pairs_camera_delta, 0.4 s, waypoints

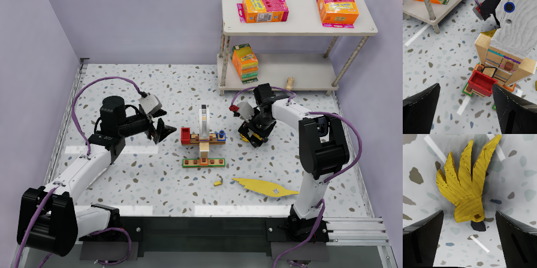R 224 16 1077, -19 35 92, 57 -72 39, 70. L -108 -42 900, 83 -30 46, 51 75 -42, 72. Camera 961, 1 -49 -87

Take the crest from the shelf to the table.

R: position x=-1 y=+0 z=-1 rotation rx=-0.2 ry=-0.1 rz=+0.0 grip=-39 | L: position x=+0 y=+0 z=+0 grip=+1
